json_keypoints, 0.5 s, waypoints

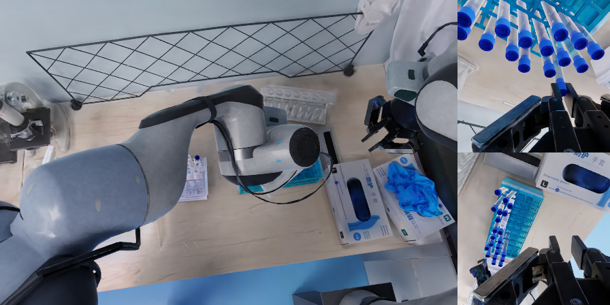R 385 -312 304, -9 23 -97, -92 -39 0, 22. L 472 -45 133, 36 24 -90, -55 84 0, 12. Camera 171 30 979, 33 -4 -94, -14 -99 0
{"right": {"points": [396.3, -339.7, 419.9, 404.2, -303.4, 303.9, 365.7, -319.8, 303.7]}, "left": {"points": [428.8, -73.3, 241.2, 463.2, -31.3, 133.1, 480.6, -57.7, 133.0]}}

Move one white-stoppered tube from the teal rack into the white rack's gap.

{"right": {"points": [396.4, -339.7, 419.9, 404.2, -303.5, 303.9, 365.7, -319.7, 303.8]}, "left": {"points": [428.4, -75.8, 235.0, 465.7, -38.9, 126.6, 476.7, -55.6, 126.5]}}
